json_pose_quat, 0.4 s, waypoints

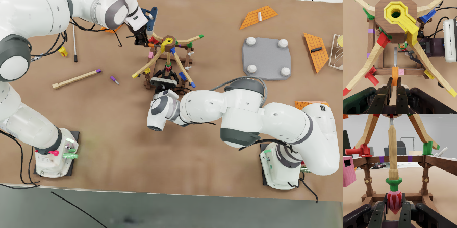R 418 27 67, 99 -12 -12, -12 -99 1, 26. L 443 131 228, -4 -26 -96, -99 12 1, 11. Camera -262 -6 1205, 35 0 -94, 5 -100 2
{"right": {"position": [0.418, 0.027, 0.067], "rotation": [0.043, 0.748, -0.041, 0.661], "gripper": 0.026}, "left": {"position": [0.443, 0.131, 0.228], "rotation": [0.103, 0.659, -0.740, 0.087], "gripper": 0.011}}

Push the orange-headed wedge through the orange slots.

{"right": {"position": [0.422, 0.027, 0.076], "rotation": [0.042, 0.735, -0.041, 0.675], "gripper": 0.000}, "left": {"rotation": [0.103, 0.658, -0.741, 0.087], "gripper": 0.000}}
